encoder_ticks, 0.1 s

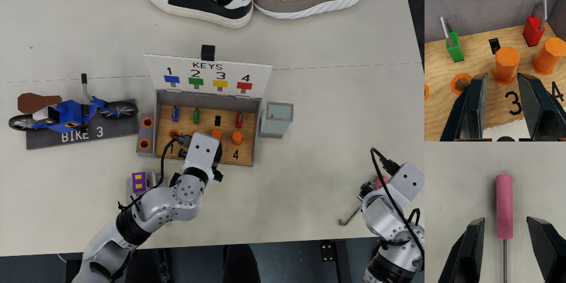R joints -7 -51 -36 7 112 72 -77, 229 -389 43, 36 -35 -86, -71 -71 -1, 39. L joints -44 10 -39 -6 -62 50 53, 343 -51 61, 78 -30 -55, -37 -93 -1, 27. Camera 133 -46 835, 27 -1 -96, -3 -100 0
1971,1469,1638,2128,3320,2871,1170,39,1553,2167,1609,1981,1343,2615,2649,27

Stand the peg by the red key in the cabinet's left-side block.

1971,1469,1638,2128,3320,2871,1170,40,1490,2082,1697,1966,1166,2768,2845,28
